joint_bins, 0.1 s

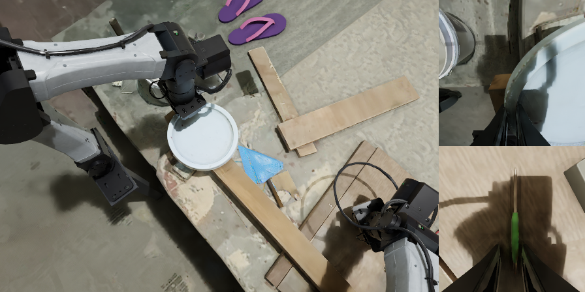R joints 15 119 87 -44 8 31, 436 -220 34, 26 -8 -96, -30 -95 0, 27. L joints -10 89 65 -68 -2 -8, 251 270 99, -3 5 -100, -4 -100 -4, 14. Camera 141 2 744, 18 21 -96, 78 -62 1

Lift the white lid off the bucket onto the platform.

128 128 128 128 128 128 68 128 129 124 133 128 128 0
